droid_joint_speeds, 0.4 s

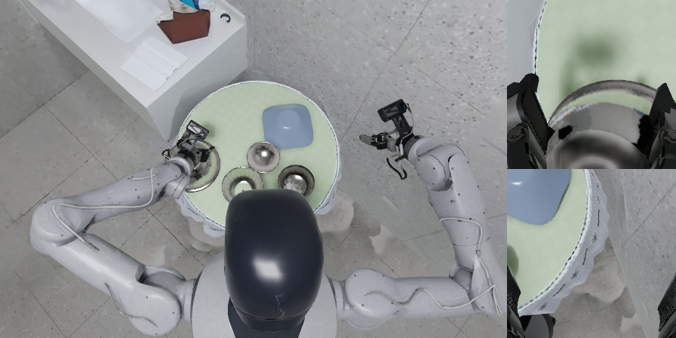R joints -13 -2 40 -109 6 -5 56, 483 -355 233, 70 36 -62, 45 -89 0, 120. L joints -42 -37 57 -119 -6 29 -4, 513 211 77, 78 -24 -58, -46 -85 -27, 86. Camera 43 14 1142, 32 1 -95, 0 -100 -1

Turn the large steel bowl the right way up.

[0.00, 0.00, 0.00, 0.00, 0.00, 0.00, 0.00, 0.00, -0.04, 0.04, 0.04, -0.03, 0.03, -0.01, -0.01, 0.29]
